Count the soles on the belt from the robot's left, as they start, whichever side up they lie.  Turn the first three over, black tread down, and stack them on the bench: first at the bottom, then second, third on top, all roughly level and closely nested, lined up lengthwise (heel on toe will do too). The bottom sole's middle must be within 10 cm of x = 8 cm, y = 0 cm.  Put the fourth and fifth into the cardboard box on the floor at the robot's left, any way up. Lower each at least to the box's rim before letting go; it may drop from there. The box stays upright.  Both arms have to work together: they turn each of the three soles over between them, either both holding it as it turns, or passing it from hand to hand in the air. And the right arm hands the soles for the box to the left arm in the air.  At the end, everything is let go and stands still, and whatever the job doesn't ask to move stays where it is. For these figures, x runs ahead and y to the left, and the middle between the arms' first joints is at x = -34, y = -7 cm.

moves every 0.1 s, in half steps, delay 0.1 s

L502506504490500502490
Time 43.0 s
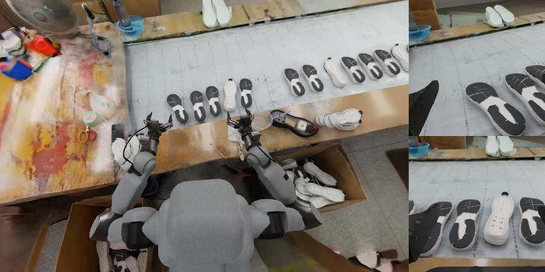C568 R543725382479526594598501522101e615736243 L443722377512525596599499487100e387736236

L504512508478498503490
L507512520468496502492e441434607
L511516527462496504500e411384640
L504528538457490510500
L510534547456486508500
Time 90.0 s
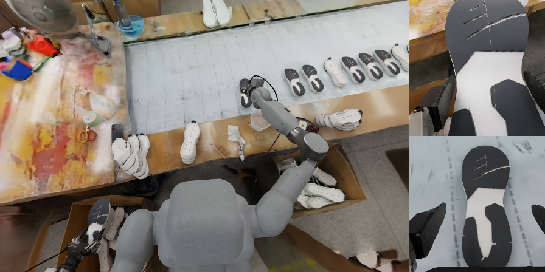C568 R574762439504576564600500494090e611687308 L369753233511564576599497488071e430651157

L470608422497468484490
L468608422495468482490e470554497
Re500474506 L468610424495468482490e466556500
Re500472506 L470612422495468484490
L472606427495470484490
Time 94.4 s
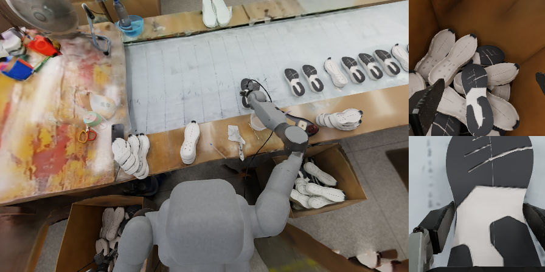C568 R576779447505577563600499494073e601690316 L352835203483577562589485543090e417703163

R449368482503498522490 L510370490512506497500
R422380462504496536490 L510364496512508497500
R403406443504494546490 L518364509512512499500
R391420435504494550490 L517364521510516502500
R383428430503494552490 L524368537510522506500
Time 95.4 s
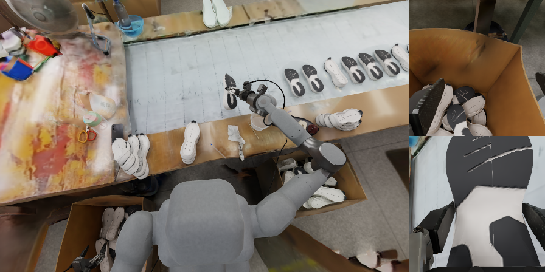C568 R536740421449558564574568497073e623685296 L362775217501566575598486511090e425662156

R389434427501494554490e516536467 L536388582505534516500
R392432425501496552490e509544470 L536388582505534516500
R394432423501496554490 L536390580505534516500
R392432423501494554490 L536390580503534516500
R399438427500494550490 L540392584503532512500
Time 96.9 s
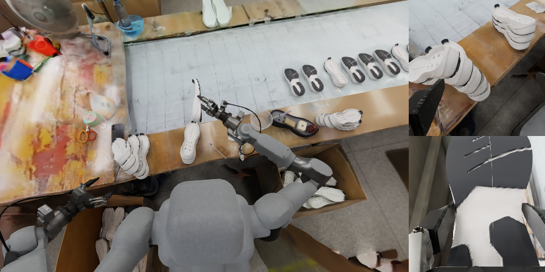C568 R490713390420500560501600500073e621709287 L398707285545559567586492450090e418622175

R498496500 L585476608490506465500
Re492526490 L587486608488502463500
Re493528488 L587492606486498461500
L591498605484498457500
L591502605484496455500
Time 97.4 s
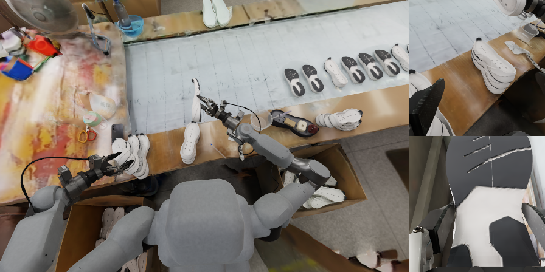C568 R490712390420500560500600500073e620712286 L420702316564546562577455455090e394625193

L591508603482494453500
L591512599482492453500
Re492524490 L588516594482490453500
Re493526488 L586518592482490453500
L586520592480490451500
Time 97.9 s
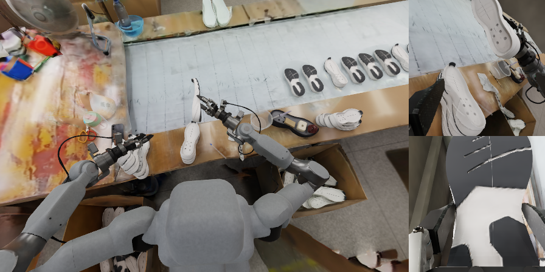C568 R490712390420500560500600500073e620713285 L441706342573528563554421472090e372645214

L584518594480488451500
L582516594482488451500
L581514596482488451500
Re492522490 L576516592482488453500
Re492524490 L570512587484488457500
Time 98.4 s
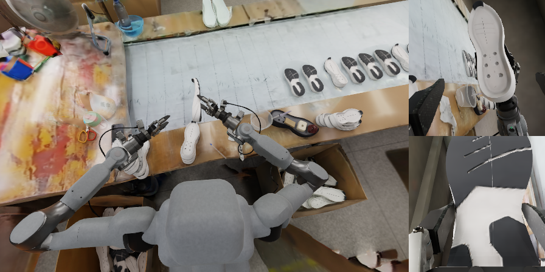C568 R490712390420500560500600501073e619715284 L460711363573510568522403491090e361677235

L555508571488490465500
L544506552491494474500
L521504529495496488500
L506502510e508524506
L500498504e504512498
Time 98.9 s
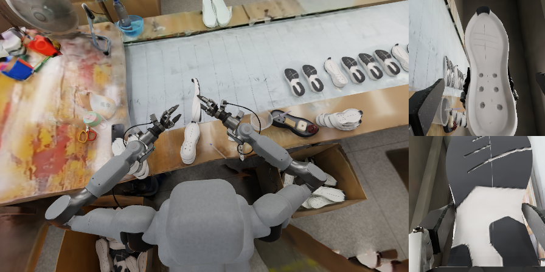C568 R490712390420500560500600501073e619717283 L470713376569501572500400500090e365700248

L502498500
hold
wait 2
L524496505
L546494508502500498500
L570492509
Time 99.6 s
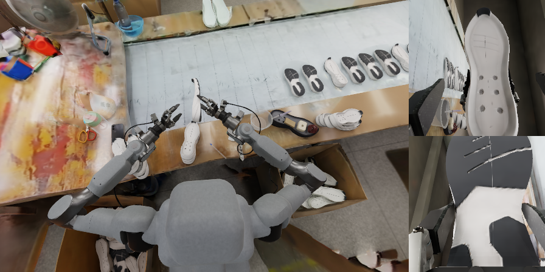C568 R490712390420500560500600501073e618717283 L474713378569500573500400500090e367704251

L576494512
L574492510e538566538
L564494509e540562532
L550494510
L540496510
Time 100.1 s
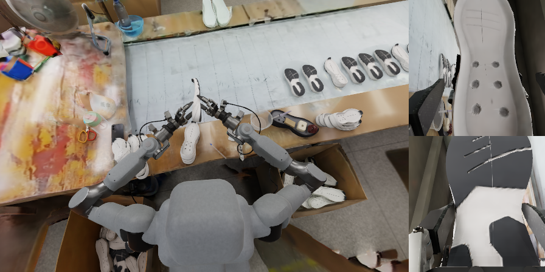C568 R490712390420500560500600501073e618717283 L489712380569499572499400500090e374716259

L522500507500502498462
L508502502500502500462
L498502502500500500471
L498496500500500500479e504508496
L498498500500500500479e504508496
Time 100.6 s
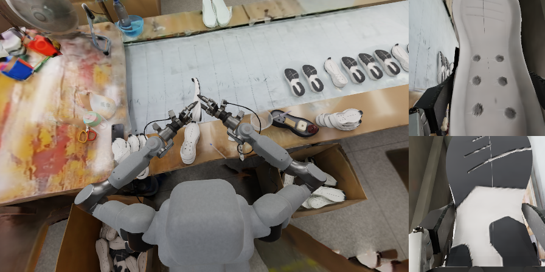C568 R490712390420499561500600501073e618717283 L493712381570499572499400500075e377719262

L500496502502498500479
hold
hold
hold
hold
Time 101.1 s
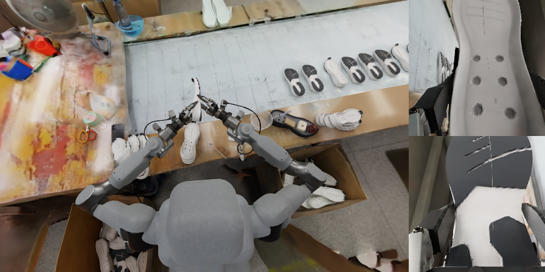C568 R490712391420499561500600501073e618717283 L493712381569499572499400500075e377720261

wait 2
R500502498498498500519
R500502498498498500519
R522502497500500500515 L477498485
R548494500 L456504468500502504490
R576496498e534484452 L427502442505506518490
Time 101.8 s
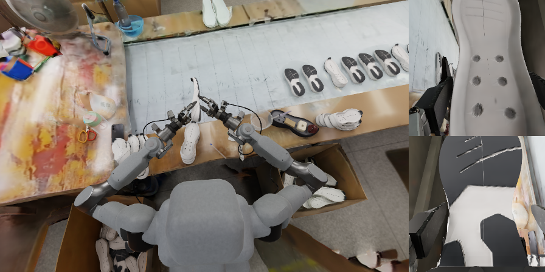C568 R492713389419500559500600500090e620716281 L490711379570498572499400498075e375716258

R588494492e539478442 L416496424511508531490e434390407
R597494489 L408490411516510541490e437350397
R593494486 L411488402518514547490
R575494488 L409488401518514549490
R559496491 L409490401516514551490
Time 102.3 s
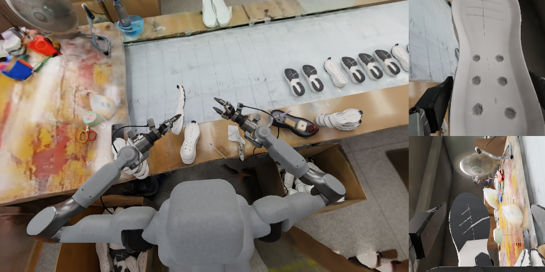C568 R514713385420500560500600500090e630708268 L466706357575512565532407481075e364676234

R532496496e507496476 L407496399516512551490
R514496501e499512486 L403498401516512551490
R504494504 L401496403516510549490
R502492504 L398490407518508549490
R502492504 L396488407518508547490
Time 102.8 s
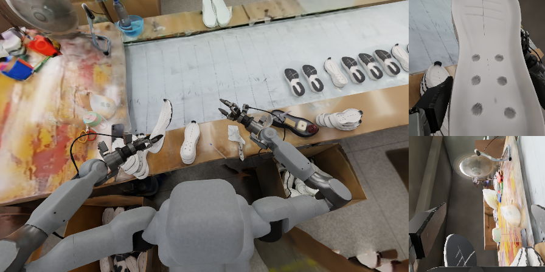C568 R518713384420500560500600500090e632706264 L444703331573534559564434460075e381628212

R504492504 L396488407518508547490
R502494502 L392490407516506545490
Re494516496 L392492407516504543490
Re494518494 L392500405516500541490
L397506403514498539490
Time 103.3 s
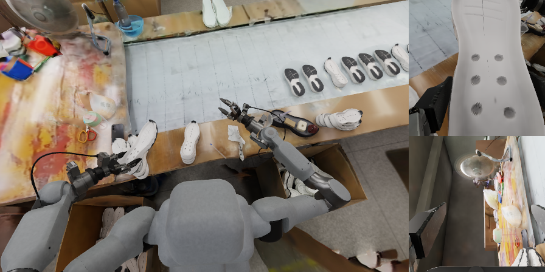C568 R518712384420500560500600500090e632707264 L423701309563551558577467445075e403615193

L401514401512494535490
L401520401512492533490
L405530399511490527490
L409536399509488522490
Re492520494 L415548398505484518490
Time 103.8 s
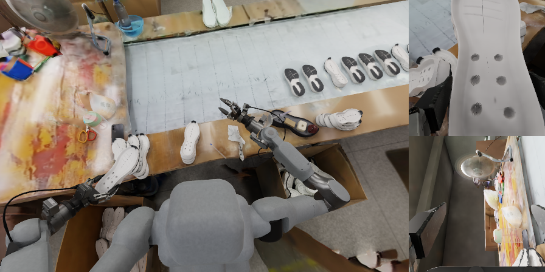C568 R518712384420500560500600500090e631708264 L401707283546561565583498444075e421617179

Re492522494 L419556398505480516490e536542452
L425566400504476510490e526550451
L427570404504474506490
L434580407502472500490
L438586407500470496490
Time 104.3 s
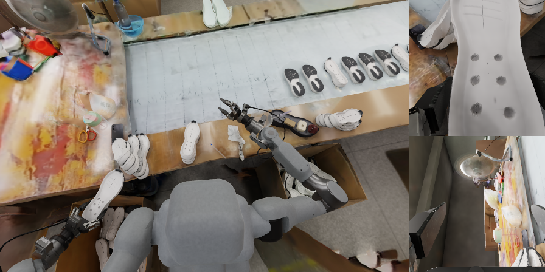C568 R518712384420499560500600500090e630710263 L381725256527563573591509459075e427629167

L446596409498468492490e504568460
Re492520494 L452602414496466490490e504574460
Re492522494 L456606418497464486490
L458608416497464484490
L462612416495464484490
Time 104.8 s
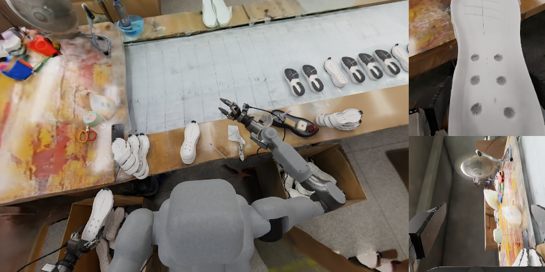C568 R518712384420499560500600500090e630712262 L370750236513563576599499484075e426644160

L464614416495464484490
L464614416495464482490
L462614416495464482490
Re490520494 L464616416495464484490
Re490522494 L466618418493466484490
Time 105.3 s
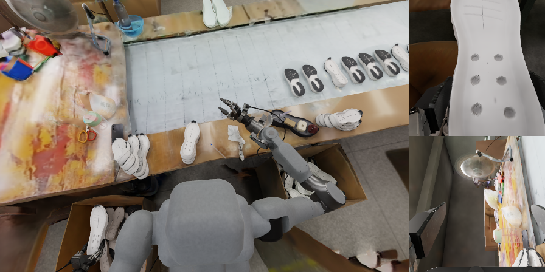C568 R518712384420500560500600500090e629713262 L361777216500566575598484513075e422662157

L467624428493468488490
L467626438492470492490
L476634453490476494490
L478638465488480495490
L481640483488484499490
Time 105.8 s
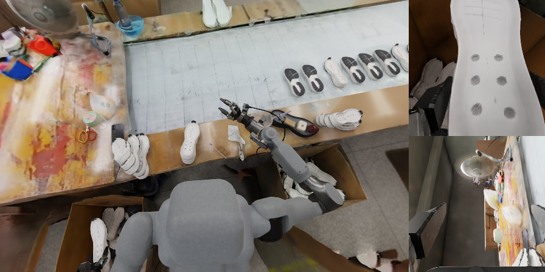C568 R518712384420499560500600500090e628715261 L354809203489571569591480536075e418684158

Re490520496 L486642491486488501490
Re490522494 L490634502486492503490
L490626504488492503490
L494600504490494504490
L496580500492496504490
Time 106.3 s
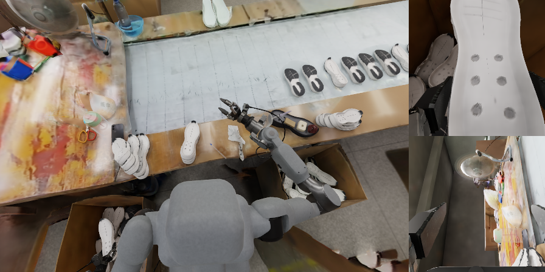C568 R518712384420500560500600500090e627717261 L351840204482578560589487544075e415704164

L498542496496498502517
L500516494498498500517
Re492516496 L500502490498498500514
Re492514496 L502502492498498500505
L502502492
